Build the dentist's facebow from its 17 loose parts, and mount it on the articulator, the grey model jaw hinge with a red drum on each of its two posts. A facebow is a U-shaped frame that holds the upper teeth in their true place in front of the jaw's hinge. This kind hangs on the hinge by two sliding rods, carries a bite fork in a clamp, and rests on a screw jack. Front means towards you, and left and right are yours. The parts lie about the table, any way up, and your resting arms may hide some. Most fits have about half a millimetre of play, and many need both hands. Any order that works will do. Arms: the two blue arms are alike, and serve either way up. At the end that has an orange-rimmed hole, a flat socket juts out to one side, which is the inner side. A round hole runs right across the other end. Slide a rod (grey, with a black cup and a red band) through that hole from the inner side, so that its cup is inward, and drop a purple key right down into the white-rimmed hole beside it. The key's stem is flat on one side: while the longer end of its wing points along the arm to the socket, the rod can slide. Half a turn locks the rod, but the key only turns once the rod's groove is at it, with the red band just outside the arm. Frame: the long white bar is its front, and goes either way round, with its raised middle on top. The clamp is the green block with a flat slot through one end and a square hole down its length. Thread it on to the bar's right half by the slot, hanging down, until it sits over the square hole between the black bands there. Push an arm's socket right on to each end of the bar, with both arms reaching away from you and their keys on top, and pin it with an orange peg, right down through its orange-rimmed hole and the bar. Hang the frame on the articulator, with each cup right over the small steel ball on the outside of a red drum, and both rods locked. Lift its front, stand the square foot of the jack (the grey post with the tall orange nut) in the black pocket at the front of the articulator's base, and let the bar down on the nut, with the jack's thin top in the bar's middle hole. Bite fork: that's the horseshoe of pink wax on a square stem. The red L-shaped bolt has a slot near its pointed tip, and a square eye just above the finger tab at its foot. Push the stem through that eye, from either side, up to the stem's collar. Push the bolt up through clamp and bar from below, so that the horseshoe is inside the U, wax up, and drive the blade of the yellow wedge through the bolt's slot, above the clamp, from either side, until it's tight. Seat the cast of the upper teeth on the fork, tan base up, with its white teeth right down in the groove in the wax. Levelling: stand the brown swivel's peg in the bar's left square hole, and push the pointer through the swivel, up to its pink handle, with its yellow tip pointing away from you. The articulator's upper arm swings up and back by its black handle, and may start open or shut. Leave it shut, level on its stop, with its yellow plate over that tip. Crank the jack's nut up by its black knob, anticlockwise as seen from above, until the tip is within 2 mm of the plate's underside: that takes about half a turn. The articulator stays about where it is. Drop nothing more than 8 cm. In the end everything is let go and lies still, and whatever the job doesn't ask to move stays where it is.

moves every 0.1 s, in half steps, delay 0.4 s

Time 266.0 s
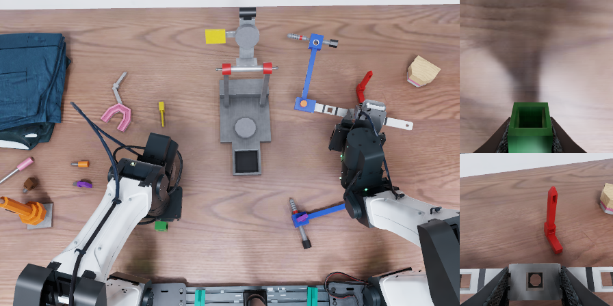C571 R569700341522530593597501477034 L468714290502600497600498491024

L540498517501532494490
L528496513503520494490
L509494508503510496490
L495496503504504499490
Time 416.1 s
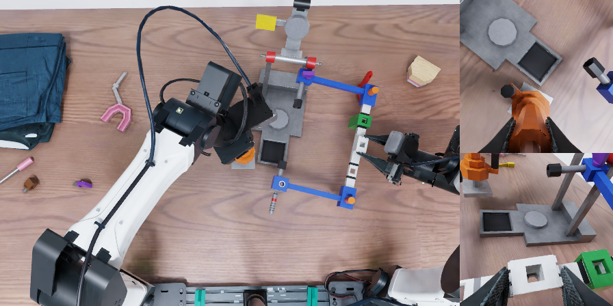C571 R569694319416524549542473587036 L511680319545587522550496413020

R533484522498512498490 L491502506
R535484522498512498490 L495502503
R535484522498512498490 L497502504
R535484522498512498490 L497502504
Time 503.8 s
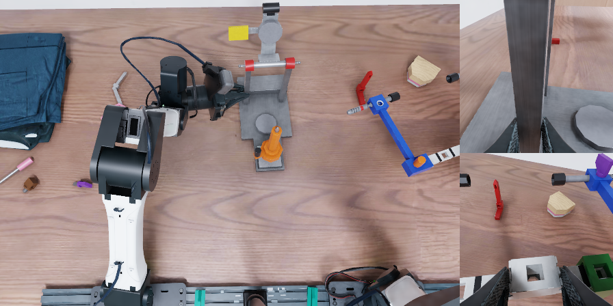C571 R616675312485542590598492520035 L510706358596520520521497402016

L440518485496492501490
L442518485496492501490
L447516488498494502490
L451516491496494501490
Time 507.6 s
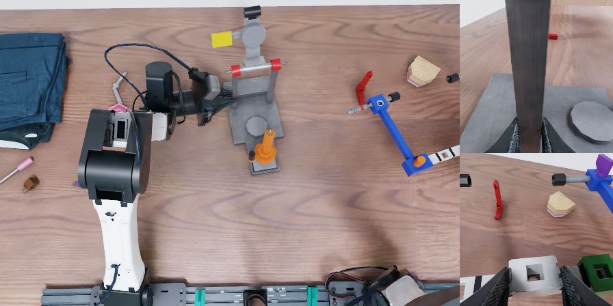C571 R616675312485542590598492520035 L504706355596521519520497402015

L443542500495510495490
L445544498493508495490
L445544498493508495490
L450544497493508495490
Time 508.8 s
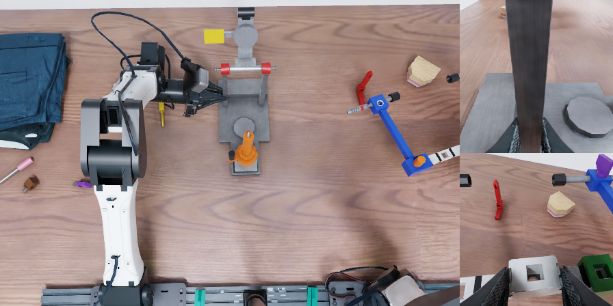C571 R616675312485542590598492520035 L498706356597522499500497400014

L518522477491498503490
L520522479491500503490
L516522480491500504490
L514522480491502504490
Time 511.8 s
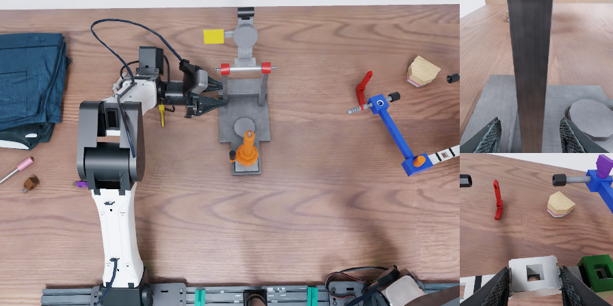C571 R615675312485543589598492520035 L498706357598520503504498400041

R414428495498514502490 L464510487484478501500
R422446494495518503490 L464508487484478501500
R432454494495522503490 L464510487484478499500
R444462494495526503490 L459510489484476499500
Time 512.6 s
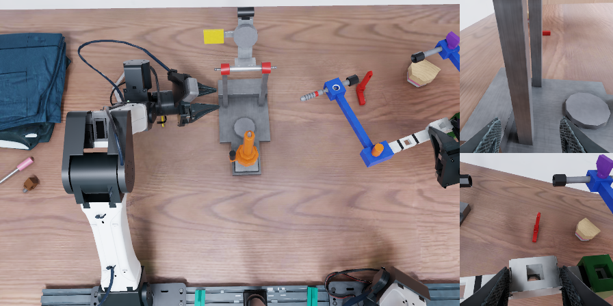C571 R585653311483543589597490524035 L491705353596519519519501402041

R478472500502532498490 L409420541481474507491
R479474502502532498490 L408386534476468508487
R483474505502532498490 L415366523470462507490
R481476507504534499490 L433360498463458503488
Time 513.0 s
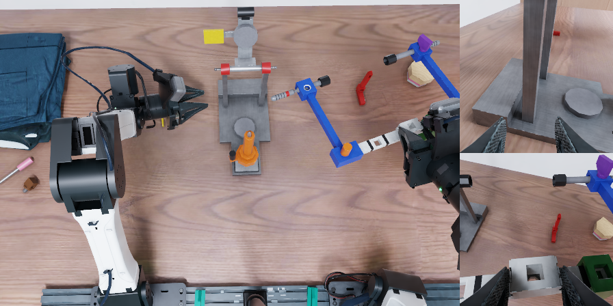C571 R572652310483546587597492523035 L483702353595521525528485405030

R478478508504534499490 L447362480455452502492
R472478507504534499490 L463388447443448498490
R470476511506536499490 L474410428438444493492
R457480513509536497490 L496428408439444491500
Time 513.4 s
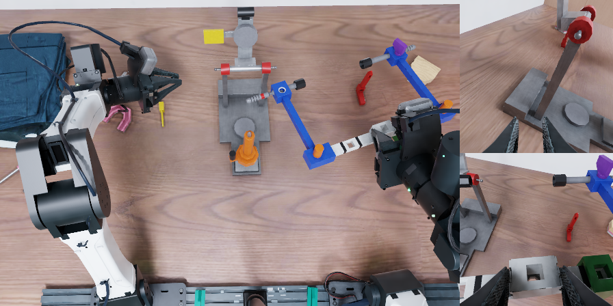C571 R561652309484549586597493522035 L470680356589528536544470415012

R449486513509536497490 L516448397439446489500
R441496514511538498490 L532470402445450490500
R436502515512538500490 L542484412453456491500
R441526514513536498490 L539508440461464493500
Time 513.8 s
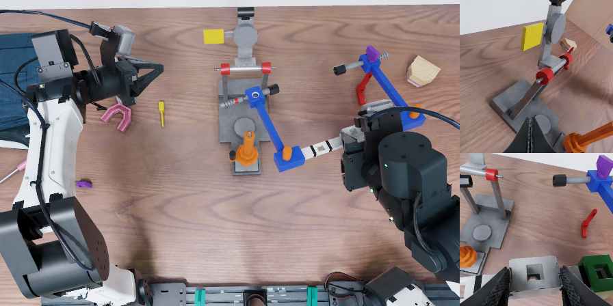C571 R547654308486553584597493521035 L468656343579537549561451438000

R445548512513536494490 L533522465470470495500
R464548520515532495490 L514538490474478497500
R479546525517530497490 L501542506480484498500
R508530536515526495490 L492538513486488501500
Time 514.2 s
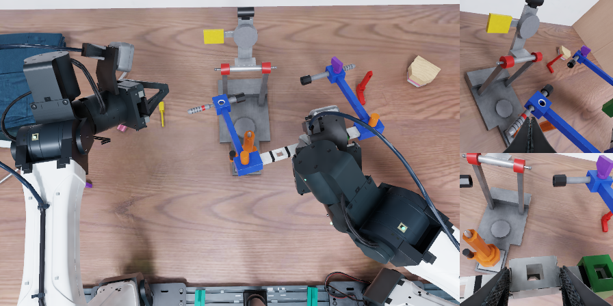C571 R530661307491558581598491518035 L476644326571543556568439460000

R524522545512522490490 L496536511489492502500
R526498558516518491490 L498532510491496503500
R526480568518516493490 L498532510491496503500
R527482552514514488490 L498530510493498503500
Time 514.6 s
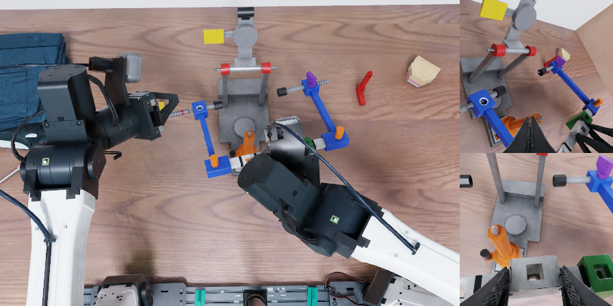C571 R520670308494558581599493512035 L478645324568545558570435470000

R527486533512512488490 L499530508493498503500
R524488512510508488490 L496514511498498502500
R526492501510506488490 L492498513502498500500
R528492501510508488490 L492498513
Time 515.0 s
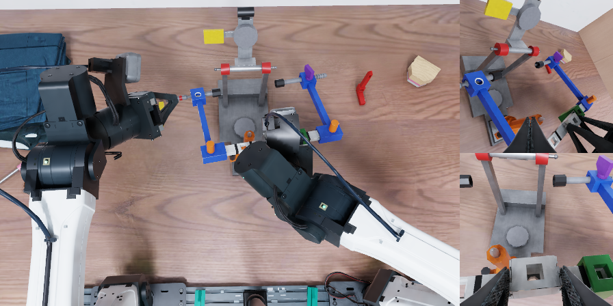C571 R520671315496556583600495509035 L478645324567546559570434471000

R532490504510510488490 L496498513
R531486508512512490490 L496498511
R531486508512512490490 L496498511
R529484507512512490490 L496500511
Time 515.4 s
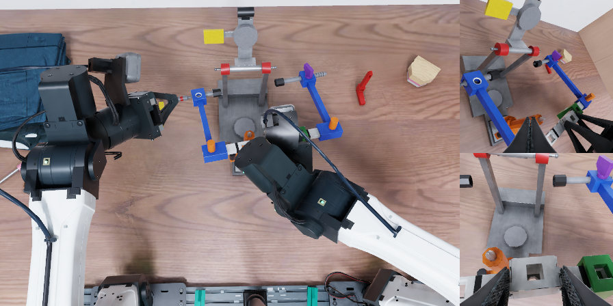C571 R520672314495557582599494510035 L478645324567545559570434471000

R529484507512512490490 L496500511
R529484507512512490490 L496500511
R529484507514512490490 L496500511
R529484507514512490490 L496500511
R529484507514512490490 L496500511
R529484507514512490490 L496502511
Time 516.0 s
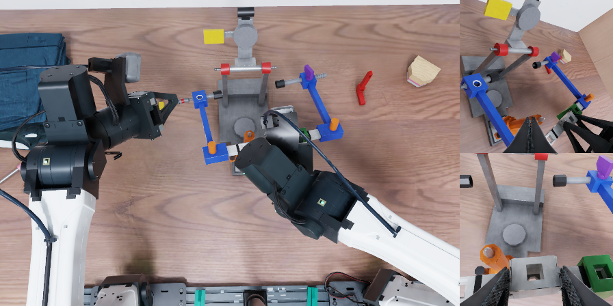C571 R520673314495558582599493511035 L478645324567545559570434471000

R529484507512512490490 L496506509
R529484507512512490490 L496508509
R533482510514514488490 L497510508
R534478512516514489490 L499510508
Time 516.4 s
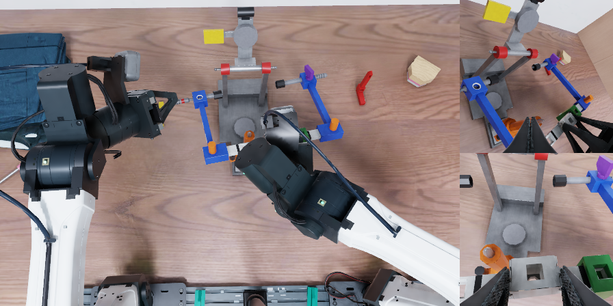C571 R520673314495558582599493511035 L478644324567544559570435470000

R534478512516514489490 L499510508
R535480510516514489490 L499510508
R531482510514512490490 L499510508
R529484509514512490490 L499510508
R529484509514512490490 L497510508
R529484509514512490490 L497508506
R529484509514512490490 L497508506
R529484509514512490490 L497508506
R527482509514512492490 L497508506
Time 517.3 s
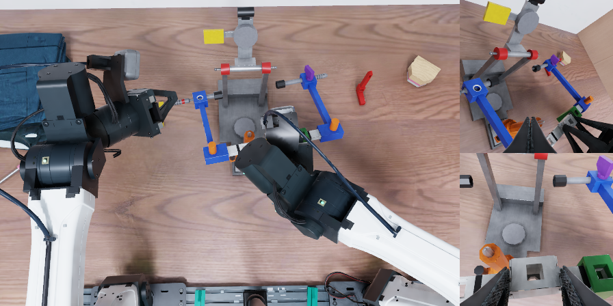C571 R520673314495558581599493511035 L478644325567545559570435470000

R523482508512510492490 L499508506
R519486507509508494490 L499506504
R515490507507506495490 L500504502
R515490507507506495490
R515490507507506495490
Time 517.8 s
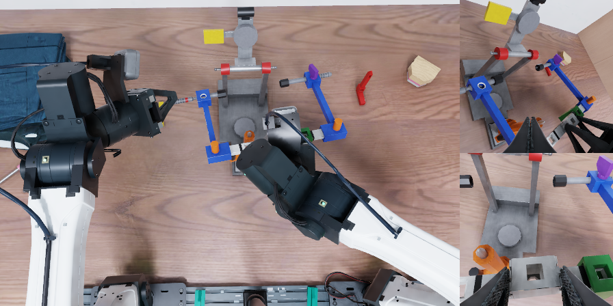C571 R522672314498556583599491509035 L478644325567545559570435471000

R513492506507508495490
R513492506507508495490
R515492507507508495490
R513492506507508495490
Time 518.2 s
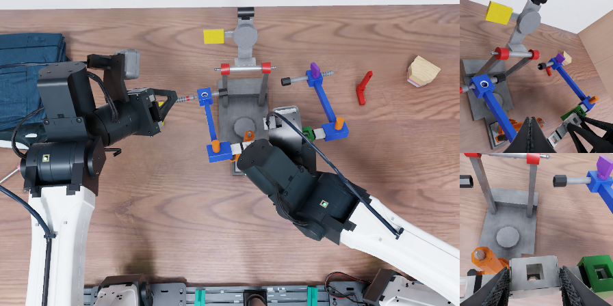C571 R522672314498556583599491509035 L478644325567545559570435471000

R513492506507508495490
R513492506507508495490
R513492506507506495490
R513492506507506497490
R511494504505506497490
R509494504505506497490
R509494504505504497490
R509494504505504497490
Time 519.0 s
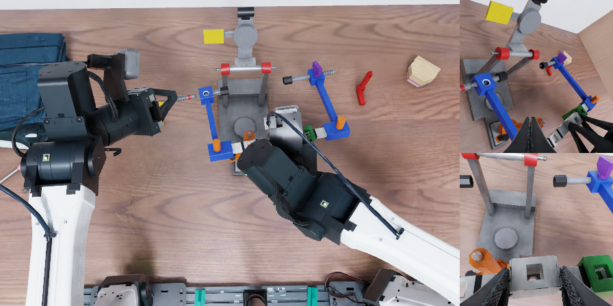C571 R522671315499555584599490508035 L478644325567545559570435471000

R508496503505504497490
R509496504505504497490
R509496504505504497490
R508496503505504497490
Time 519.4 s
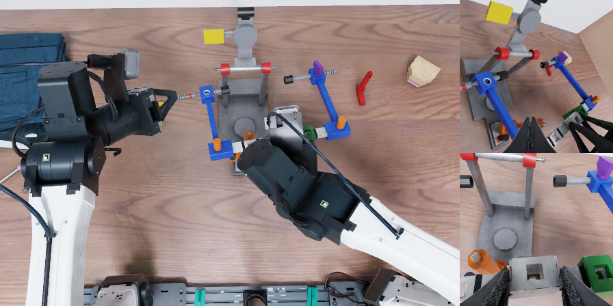C571 R523671315500554584599489507035 L478644325567545559570435471000

R508494503505504497490
R508494503504504499490
R508494503
R509490518508500501490
R512486535513496504490
R512486535511492504490
R515494531508492499490
R509500518503492496490
R506500511501496496490
R509498508
R509498508
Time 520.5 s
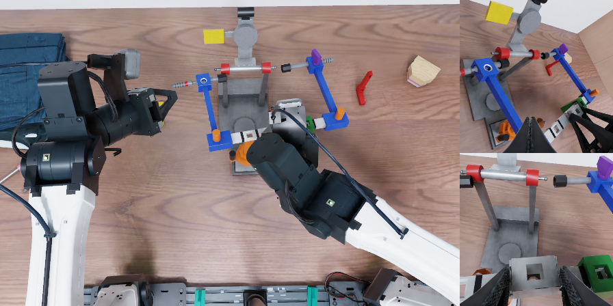C571 R522669320494548587599494510035 L478644325567545559570435471000

R504500503500500498490
R499502496500498498490
hold
hold
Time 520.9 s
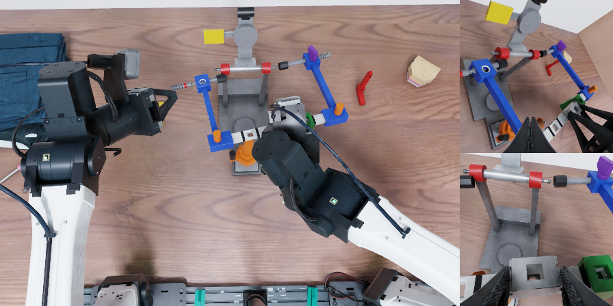C571 R522670320492548587599493513035 L478644325567545559570435471000

hold
hold
hold
hold
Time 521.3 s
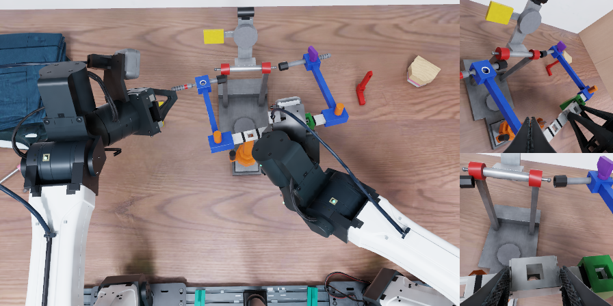C571 R522670320492549587599492513035 L478644325567545559570435471000

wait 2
R502494502504502501490
R504490503506504499490
R504490503506504499490
R502492500
R502494500
R502494500
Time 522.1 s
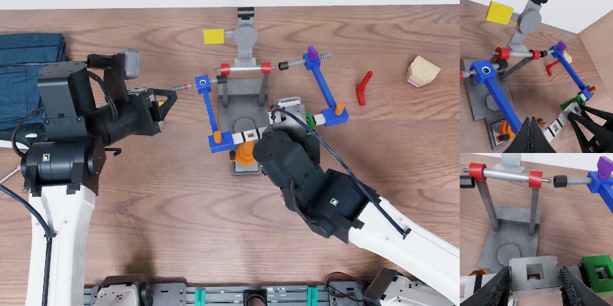C571 R522670320492547588599492513035 L478644325567545559570435471000

R502494500
R502494500
R500500500500500500490
R498502498498498500490
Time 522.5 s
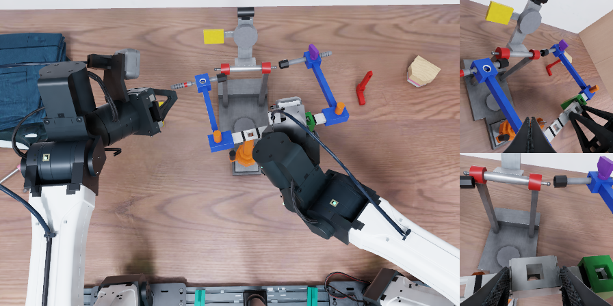C571 R522669320492547588599492513035 L478644325567545559570435471000

R498502498
hold
hold
hold
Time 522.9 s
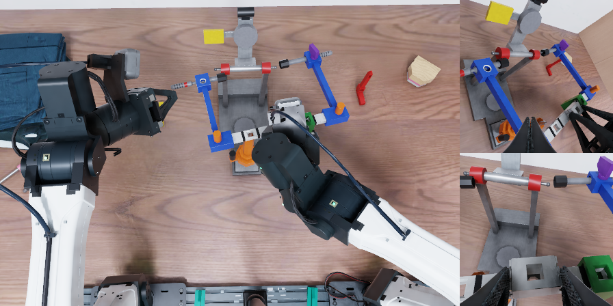C571 R522669320492546588599491513035 L478644325567545559570435471000

hold
hold
hold
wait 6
R500500500
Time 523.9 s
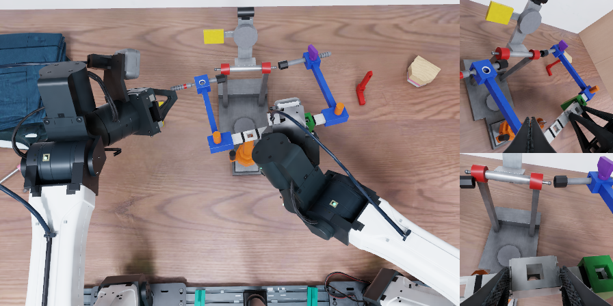C571 R522669319492547588599491514035 L478645325567545559570435471000

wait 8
R493492505502502502490
R486484510503506505490
R480484509503506505490
R476484508503506505490
R476486508503506505490
R478488508504506503490
R480488509504506503490
R482486509504506503490
R482484509503504505490
R484484509503504505490
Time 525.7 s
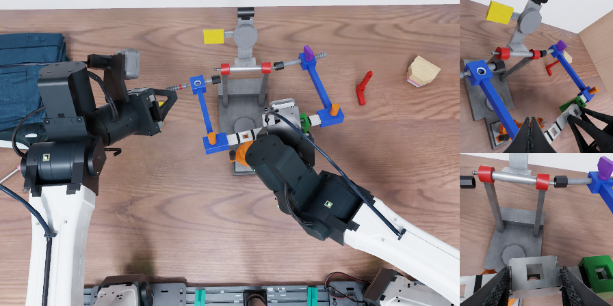C571 R520669319492547588599492514035 L478645325567545559570435471000

R484486509503506505490
R480486511503508505490
R477486512504512503490
R475486514504516503490
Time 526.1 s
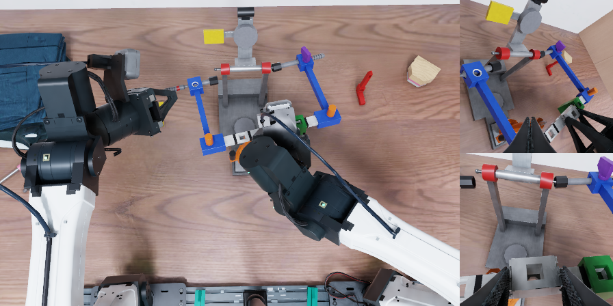C571 R518670319492547588599491514035 L478645325567545559570435471000

R473488513505520505490
R471488515505524505490
R471488517505526507490
R470488519507526507490
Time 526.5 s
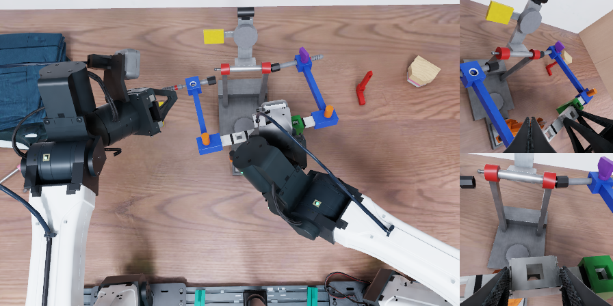C571 R516670319495548588599490511035 L478645325567545559570435471000

R472488517507524507490
R474490518507522505490
R479490516507520505490
R483492515507518505490
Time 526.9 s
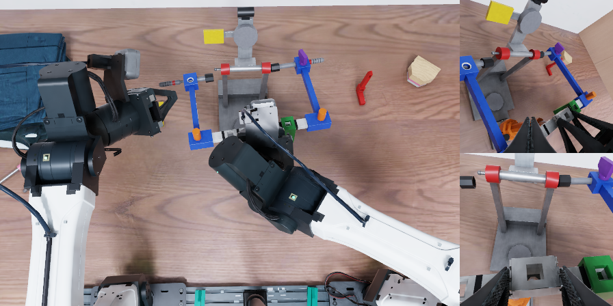C571 R512670320503548587599490503035 L478645325567545559570435471000

R488492512507514505490
R490492510508510503490
R497494504504504501490
R504498499502502498490
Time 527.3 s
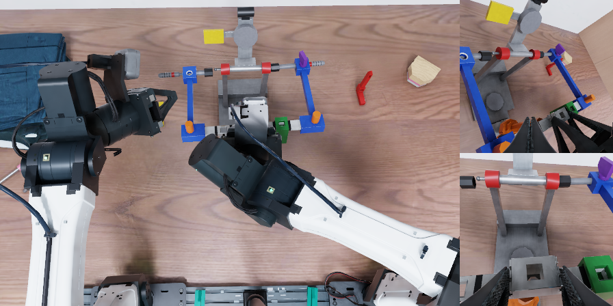C571 R509670321509548587599490495035 L478645325567545559570435471000

R504498499
R504498499
R504498499
R504498499
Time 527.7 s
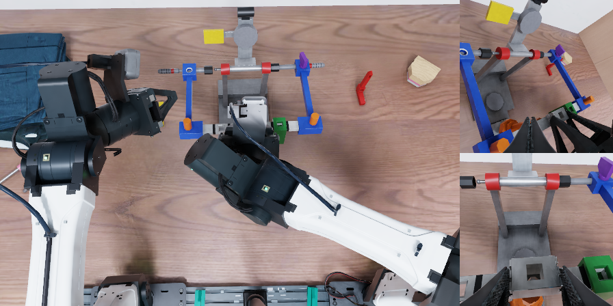C571 R509670321509548587599492494035 L478645325567545559570435471000

R504498499
R504498501
R504498501
R506498501
R506498501
R506498501
R504498501
R506498501
R504498501
R504498501
hold
L483516525496496511500
L464532552494490523500
L447552582496486536500
L434554598502486543500
L425566602503488549500
L420576606503488551500
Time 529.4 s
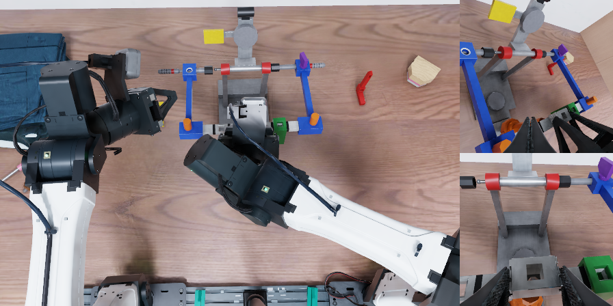C571 R509670321510548587599491494035 L476649328565550558572436474000

L423584598503490551500
L427588590501492549500
L438592564497494540500
L449594544494496533500
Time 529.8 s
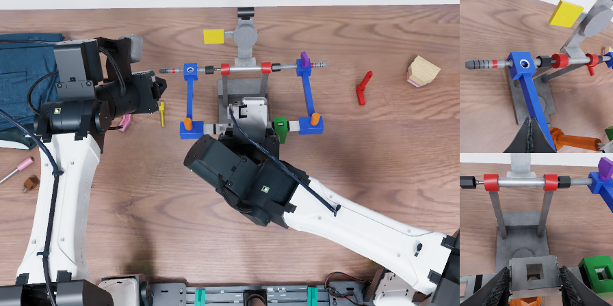C571 R509669321510547587599491493035 L468664343550565558585451481000

L481562525496498522500
L512540510496498513500
L518518503497498508500
L516508501
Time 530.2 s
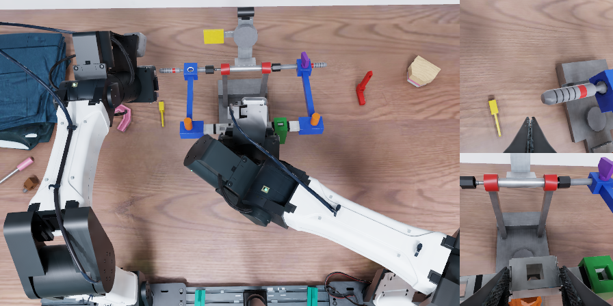C571 R509669321510547588599491493035 L460681355534575556594469484000

L501474508506498499500
L491440515515496497500
L491442515515496497500
L498442514515498497500
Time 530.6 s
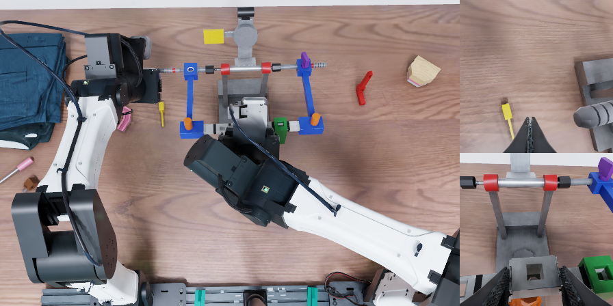C571 R509669321510547588599491493035 L461686356530578555595474485000

L498444514515498497500
L498444514515498497500
L498444514515498497500
L498444514515498497500
L498444514515498497500
L498450510513498498500
L499460508509498497500
L499464508509498497500
L499466508509498497500
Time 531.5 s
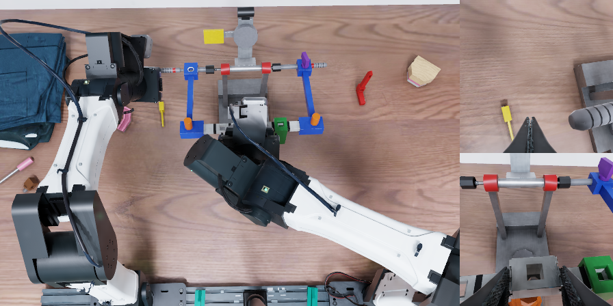C571 R509669321510547588599491493035 L461684357530576557595475484000

L499468506507498497500
L499468506507498497500
L499468506507500497500
L499468506507500497500
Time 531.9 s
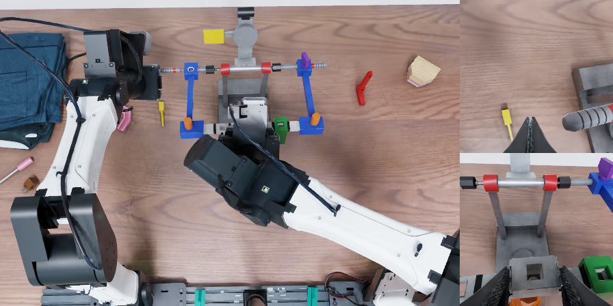C571 R509669321510547588599491493035 L461683357530576558595475484000

L499468506507500497500
L497470506507498497500
L497472504507498497500
L498476502
L500478502
L500480502
L500480502
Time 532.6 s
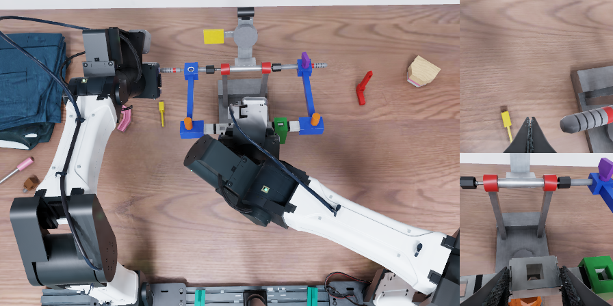C571 R509669321510547588599491493035 L461681357530575559595474484000

L500480502
L500480502
L500482502
L498486502
L498492502
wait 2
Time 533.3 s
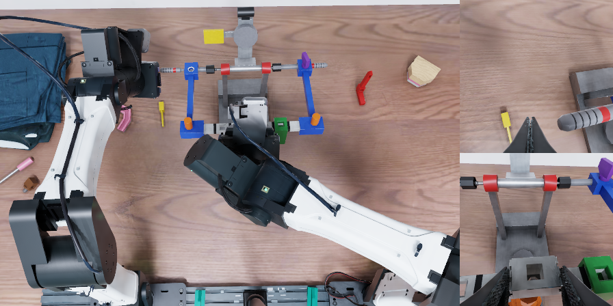C571 R509669321510547588599491493035 L461680357530574560595474484000

L512500500500502502500
L526502501499502504500
L530502501
L532504502
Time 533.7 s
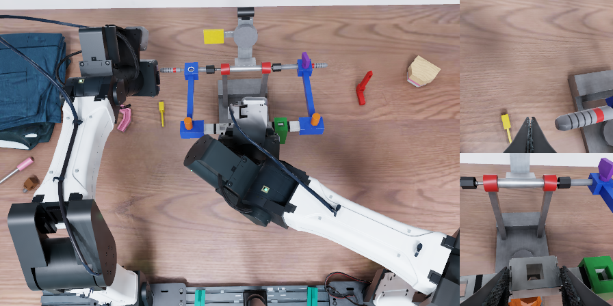C571 R509669321510547588599491493035 L461679358530573561595474484000

L532518494495500505500
L529534485491498504500
L529532487493498505500
L531532485493500503500
L525530486493500503500
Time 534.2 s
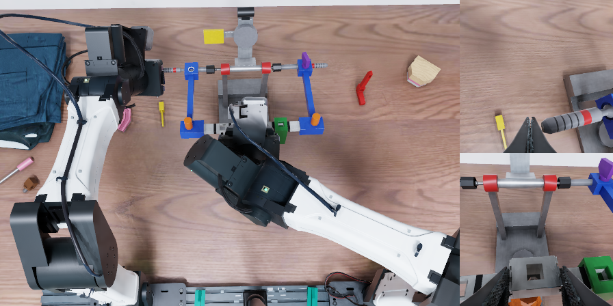C571 R509669321510547588599491493035 L464679358531574560595474484000

L521528485493502503500
L519528485493502503500
L519528483493504503500
L514512492496504499500
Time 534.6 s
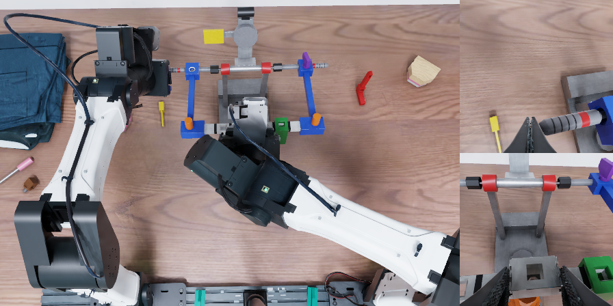C571 R510669321511547588599490493035 L466679358529574561596475486000

L510496500500504498500
L510494500
L510496500
L511498498
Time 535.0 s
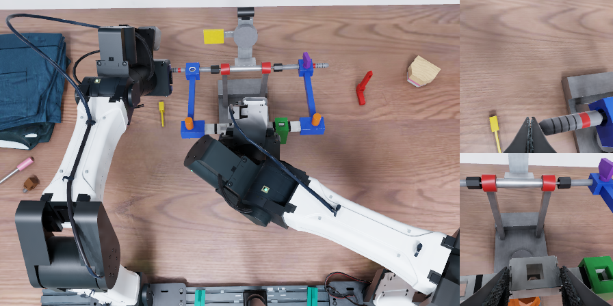C571 R510669321511547588599490493035 L466679358528574561596475486000

L513502498
L513502498
L513502498
L511502498
L511502498
